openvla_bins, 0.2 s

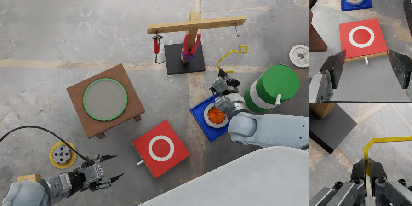R 260 -127 1169, -9 -71 69, 64 -57 -51, 6. L -118 201 958, 70 -15 70, 40 89 -22, 59. Camera 1200, 0 -24 -97

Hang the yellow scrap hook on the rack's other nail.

129 134 110 146 132 108 0 128 128 128 128 128 128 150
